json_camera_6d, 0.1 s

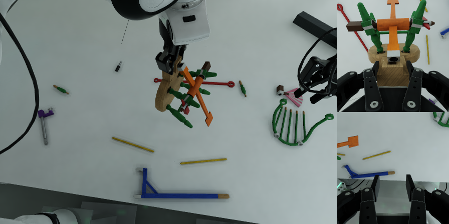R 356 -41 469, -26 56 79, 94 34 7, 44. L 17 -133 503, -1 37 93, -51 79 -32, 53. Camera 756, 1 -45 -89
{"right": {"position": [0.356, -0.041, 0.469], "rotation": [0.227, -0.758, 0.611, 0.939, 0.336, 0.069], "gripper": 0.044}, "left": {"position": [0.017, -0.133, 0.503], "rotation": [0.857, 0.481, -0.184, -0.515, 0.794, -0.324], "gripper": 0.053}}

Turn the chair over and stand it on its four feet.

{"right": {"position": [0.330, -0.063, 0.464], "rotation": [0.267, -0.679, 0.684, 0.898, 0.433, 0.081], "gripper": 0.045}, "left": {"position": [0.016, -0.135, 0.501], "rotation": [0.780, 0.582, -0.229, -0.625, 0.719, -0.302], "gripper": 0.013}}
